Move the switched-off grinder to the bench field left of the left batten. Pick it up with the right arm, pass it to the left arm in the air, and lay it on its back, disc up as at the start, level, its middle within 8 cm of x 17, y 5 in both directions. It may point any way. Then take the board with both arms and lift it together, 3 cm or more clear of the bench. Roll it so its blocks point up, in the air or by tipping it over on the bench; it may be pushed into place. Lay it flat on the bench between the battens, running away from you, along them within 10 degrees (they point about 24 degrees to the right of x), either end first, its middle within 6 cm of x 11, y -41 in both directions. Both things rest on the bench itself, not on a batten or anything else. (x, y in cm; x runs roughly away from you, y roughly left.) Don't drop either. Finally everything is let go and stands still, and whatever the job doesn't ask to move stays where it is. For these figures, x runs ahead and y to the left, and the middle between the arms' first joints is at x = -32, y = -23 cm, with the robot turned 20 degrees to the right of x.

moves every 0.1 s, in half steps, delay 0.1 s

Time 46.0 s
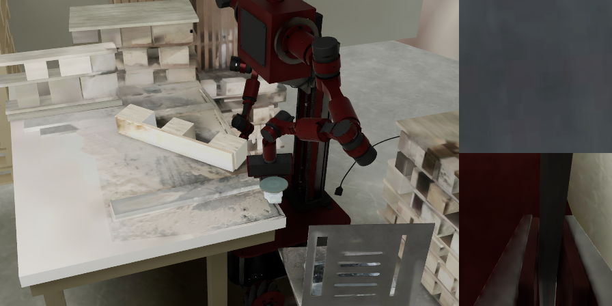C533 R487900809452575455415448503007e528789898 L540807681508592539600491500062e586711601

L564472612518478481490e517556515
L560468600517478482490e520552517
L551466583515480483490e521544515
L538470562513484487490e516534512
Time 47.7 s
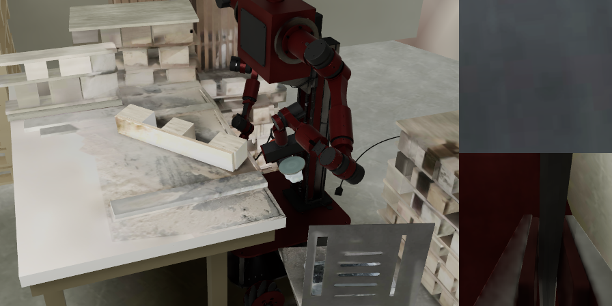C533 R487900809452575455415448503007e528789898 L556809713520588544595471515061e578741613

L467564585480506514490e423630612
L458548603483498518490e435626631
L454526614487492518490e446614643
L452506613493486519490e463594643
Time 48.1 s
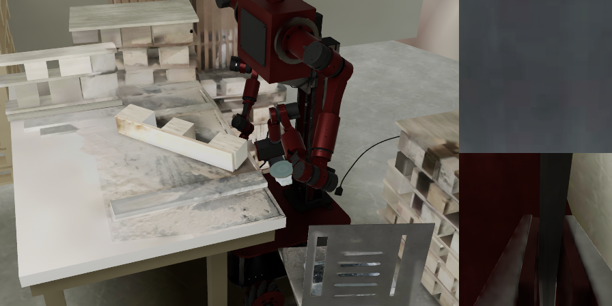C533 R487900809452575455415448503007e528789898 L548821731512595530597483518059e563766635

L456492602496482519490e476570627
L469486581498484515490e485548605
L480488551499490509490e492528565
L492494521e497510524
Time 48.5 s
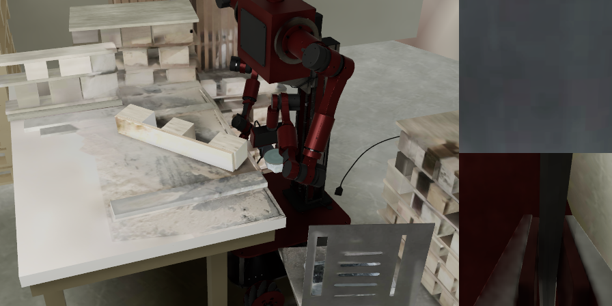C533 R487900809452575455415448503007e528789898 L540820749497596527596494529059e558780658

L497498505
hold
hold
hold
R487506527503504502500e499498506
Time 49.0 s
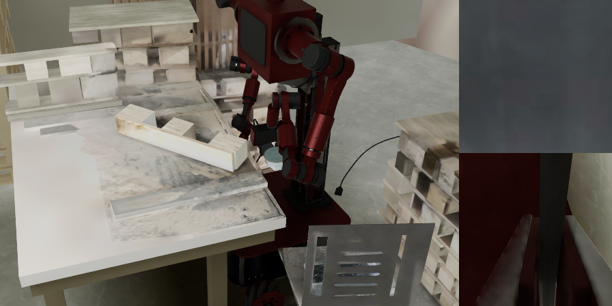C533 R487900809452575455415448503007e528789899 L540820751497596527595495530059e558781662

R452518597515520511500e497496521
R414516674524538523500e495492536
R390494719526544534500e492488549
R389464718522542541500e493486552
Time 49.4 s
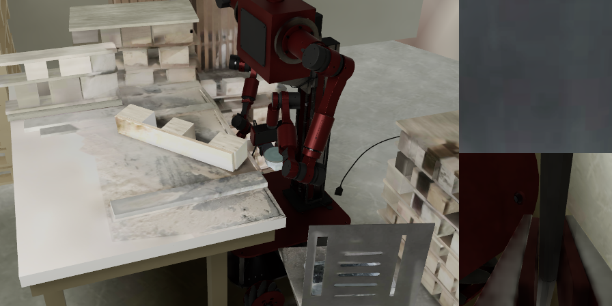C533 R476901826440573468421440512007e527788902 L540820751497596527595495530059e558781662

R406448679515534541500e494488543
R442456610509520528500e495492527
R477480542505506512500e497496512
R497496510
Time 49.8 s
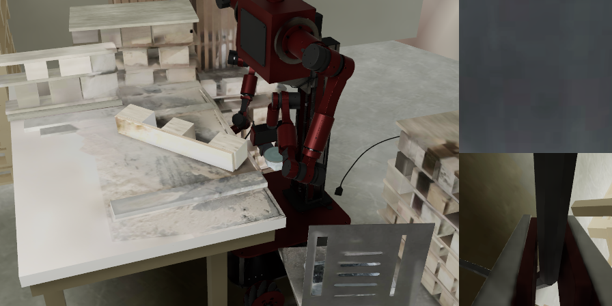C533 R458893864418556494444420522008e525786911 L540820751497596527595495530059e558781662

hold
hold
hold
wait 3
R484502491499498502500e491504492
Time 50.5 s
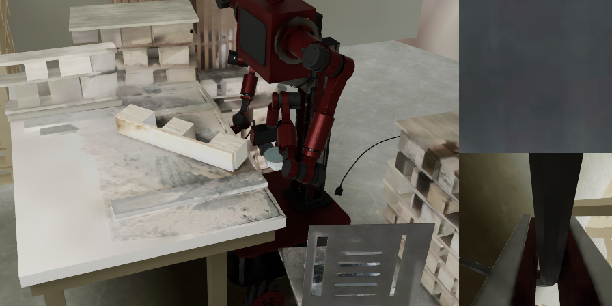C533 R458893864417556494445420522008e524786910 L540820751497596527595495530059e558781662

R449510468497488510500e467516474
R407518441495478516500e437528449
R374514422496472519500e417530433
R364506420496470519500e412524430
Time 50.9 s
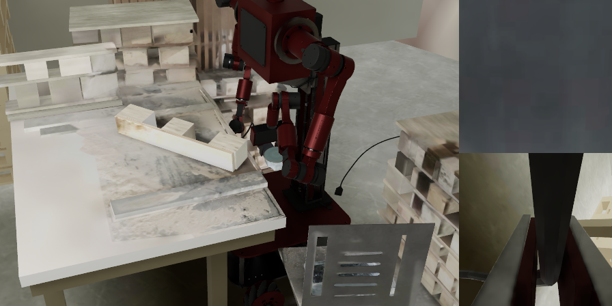C533 R445896857415549484448416517008e517789904 L540820751497596527595495530059e558781662

R378498435500472516500e422516440
R418494459501482510500e448508462
R463496483502494504500e479502485
R492498498
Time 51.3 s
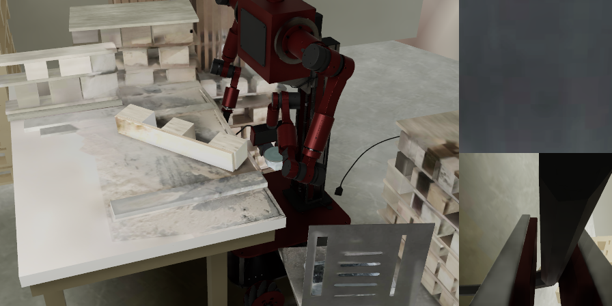C533 R425896845414542470454412511009e504793893 L540820751497596527595495530059e558781662

hold
hold
hold
hold
R530504413491486495500e503504472
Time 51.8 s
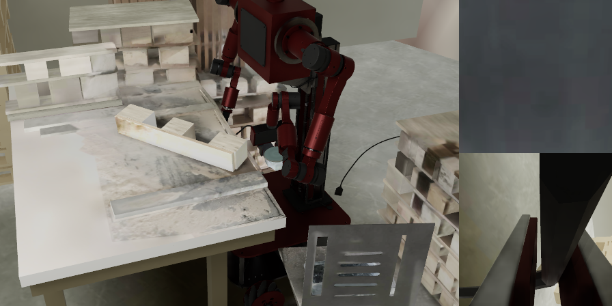C533 R425896845414542470454412510009e504793892 L540820751497596527595495530059e558781662

R595500255477460484500e513508422
R577494306482468487500e513506438
R562486358486478492500e510502455
R536494424491488495500e505502473
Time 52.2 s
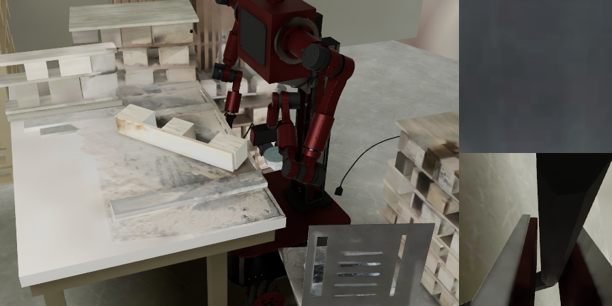C533 R438896812425543450445417509009e505794883 L540820751497596527595495530059e558781662

R515494462497494498500
hold
hold
hold
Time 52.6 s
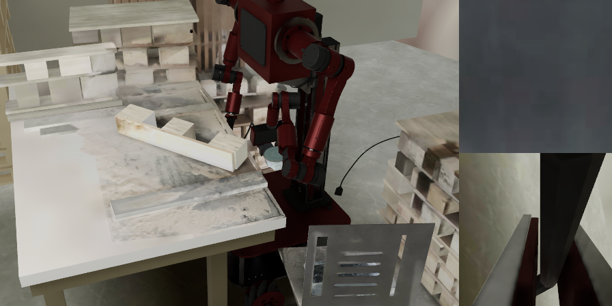C533 R441895805428544446444418508008e505794881 L540820751497596527595495530059e558781662

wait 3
R500498500501498503500e500500500
R496496502510492511500e499500502
R494494503521486519500e497500505
R490492506528480528500e496500507
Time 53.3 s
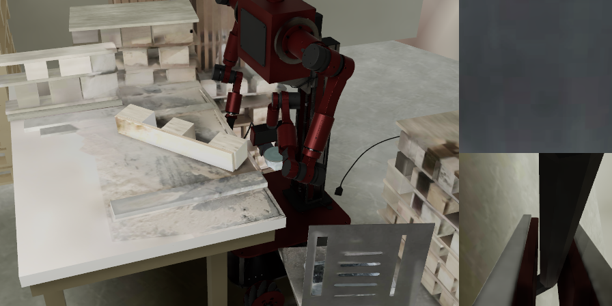C533 R441895805428543445446416504008e505794881 L540820751497596527595495530059e558781662

R487488506535476535500e495500509
R487488506540472538500e496500514
R490488506539472539500e497500512
R490486506538472541500e494500510
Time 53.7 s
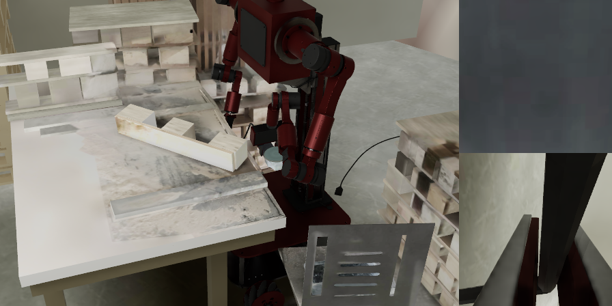C533 R439894807429541443472409469008e505794883 L540820751497596527595495530059e558781662

R489484503538474538500e496500511
R488484500533478535500e497500510
R489484498525482529500e496500507
R491484495516488521495e497500510
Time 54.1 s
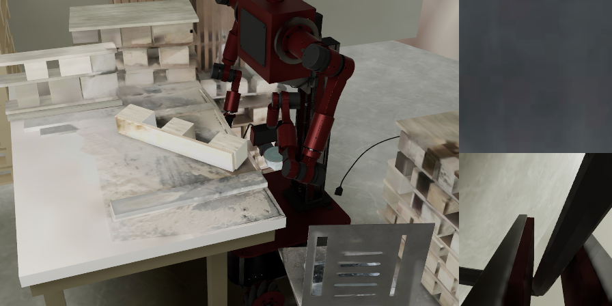C533 R438894810430540441497416446011e504794884 L540820751497596527595495530059e558781662

R492482493507494511494e497500510
R491480492503498506490
R493486496502498508490
R495488493502496508490
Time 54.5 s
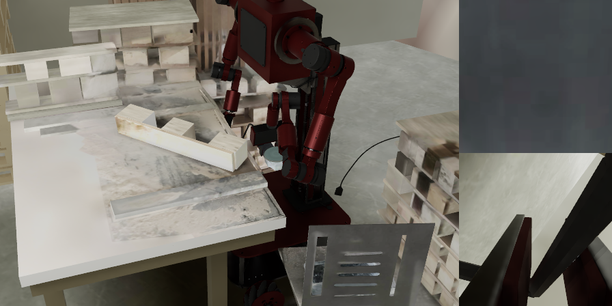C533 R438893810431540440504419441013e504794886 L540820751497596527595495530059e558781662

R493488491500496507490
R492488493500498507490
R495488493501498505490
R495488493503498506490
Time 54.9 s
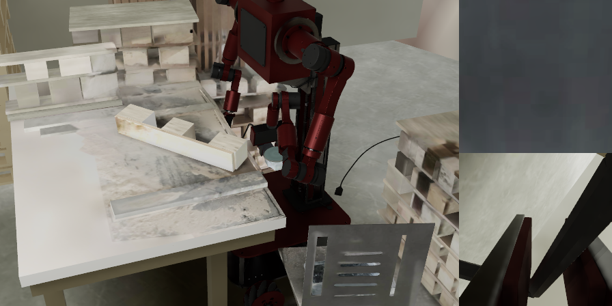C533 R438893810431540440504419442013e504794885 L540820751497596527595495530059e558781662

R494488494502498508490
R495488493500498507490
R493488491500496507490
R492488493502496508490
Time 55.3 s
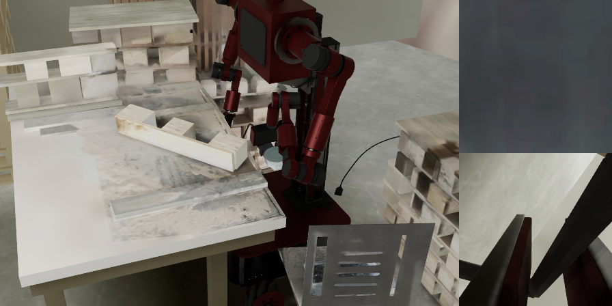C533 R438893810431540440504419442013e504794886 L540820751497596527595495530059e558781662

R495488493502498508490
R495488493503498506490
R495488493501498505490
R494488494500498507490
